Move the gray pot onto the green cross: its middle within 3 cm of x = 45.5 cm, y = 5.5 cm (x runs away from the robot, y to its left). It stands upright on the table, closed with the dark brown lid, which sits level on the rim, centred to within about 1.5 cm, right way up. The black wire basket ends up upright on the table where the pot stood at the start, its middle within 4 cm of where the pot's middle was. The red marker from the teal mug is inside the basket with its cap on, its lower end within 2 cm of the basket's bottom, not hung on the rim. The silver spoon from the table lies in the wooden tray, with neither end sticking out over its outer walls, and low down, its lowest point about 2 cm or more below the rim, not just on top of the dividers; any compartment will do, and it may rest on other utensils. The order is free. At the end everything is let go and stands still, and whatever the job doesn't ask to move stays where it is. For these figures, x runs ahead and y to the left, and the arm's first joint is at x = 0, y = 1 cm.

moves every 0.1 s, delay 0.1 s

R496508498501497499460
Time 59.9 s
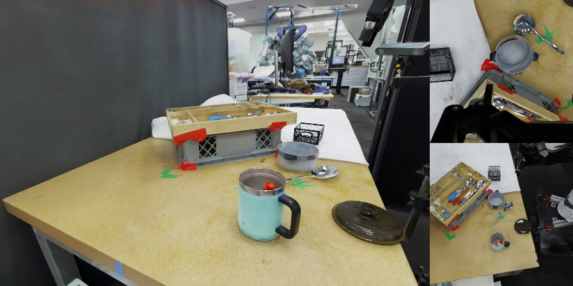C520 R594494393476597510439493421089e681402295

R492517495503493498460
R483534491506486495460
R476548487508481493460
R470562484510476490466
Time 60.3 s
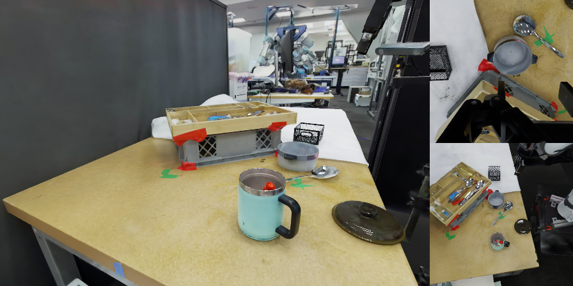C520 R591500391477597511446497416055e678401298

R467571483512472489475
R465575483512470488485
R464577483512469488500
R463577483512469488500
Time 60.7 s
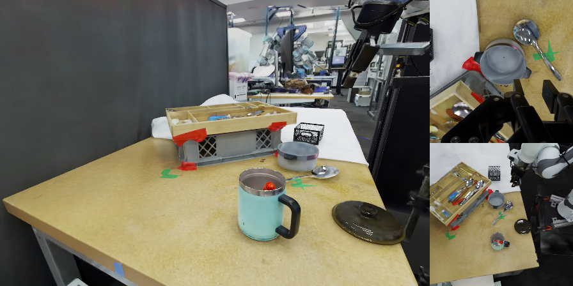C520 R581521384483597518471513405029e665398307

R462577483512469488500
R462578484512470488500
R461579485511472489500
R462572490509475490500e422526567
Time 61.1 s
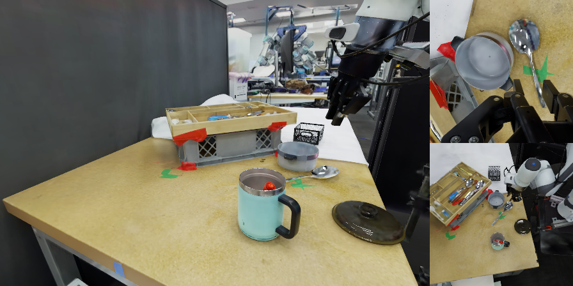C520 R573541377489596526503527404029e646398319

R460568492509476492500e424532561
R463559495507480494500e434531550
R467549496506485495500e444528538
R475533501503491497500
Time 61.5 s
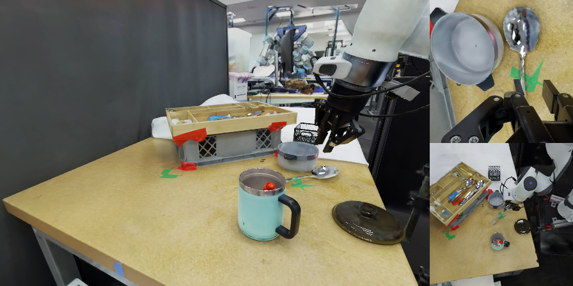C520 R567556373490595531525532409029e631403331

R482518506503496499500
R488506509503498500500
R492500508503500501500
R494498507
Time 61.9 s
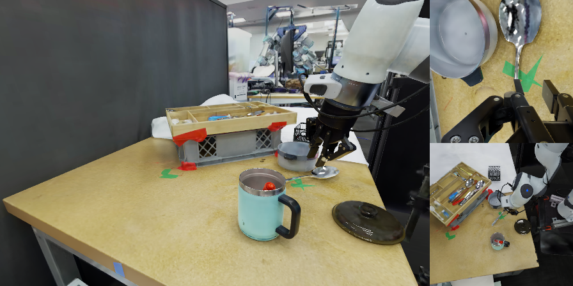C520 R563562373490595530529532410029e624407336

R495497506
R496498505
R497499504
R499500502
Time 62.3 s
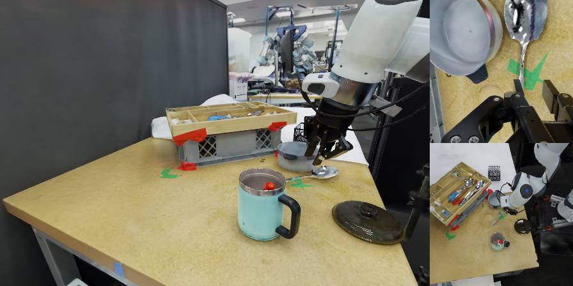C520 R562561374489594532528534410029e624407336

hold
hold
hold
hold
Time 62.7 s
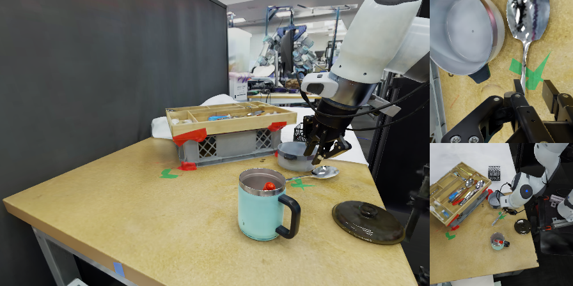C520 R562561374489594533528534410029e623407336

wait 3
R498510504
R497521508500499500500
R496535512
R494546515
R492546513
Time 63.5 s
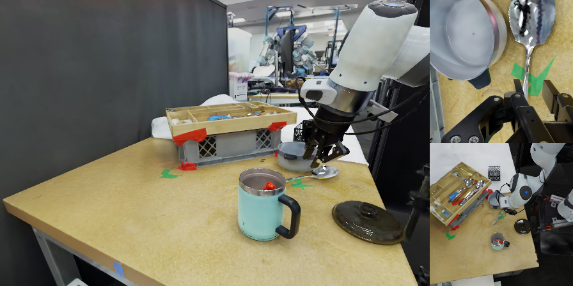C520 R562567377489593534529536411029e619411340

R491542511
R492529506
R493516503
R495506501
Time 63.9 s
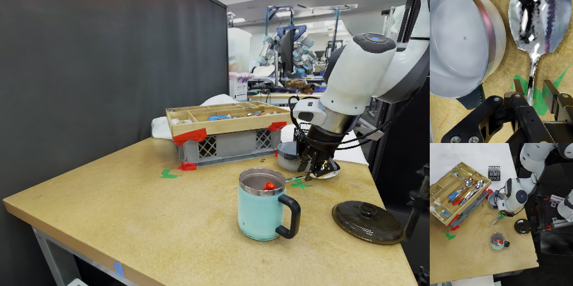C520 R561577380490594534530535411029e612418345

R496501499
R498498498
R499499497
R499499497
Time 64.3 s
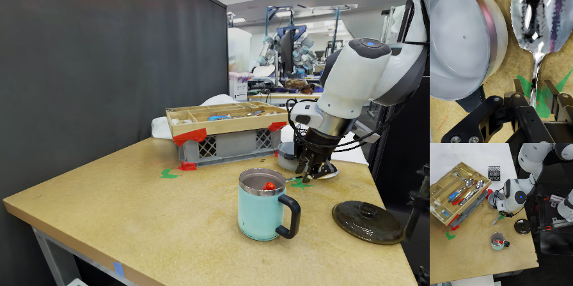C520 R560578381490593534529535411029e611419346

R499499497
R499499498
hold
hold
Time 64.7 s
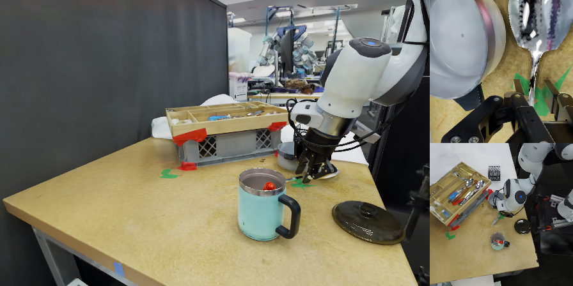C520 R560578380489594533529535411029e611419346

hold
hold
hold
hold
